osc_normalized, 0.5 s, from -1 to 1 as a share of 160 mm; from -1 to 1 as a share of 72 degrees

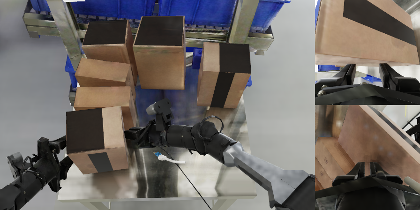R 292 95 156, 25 87 -42, -61 47 63, 9. L 241 258 166, 78 -39 -48, -53 -1 -85, 46. Camera -33 -7 881, 50 4 -87, 1 -100 -3

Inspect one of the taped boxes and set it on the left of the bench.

[-0.001, 0.000, 0.003, 0.000, 0.000, 0.000, 0.74, 0.003, 0.002, -0.003, -0.003, -0.001, -0.002, -0.18]
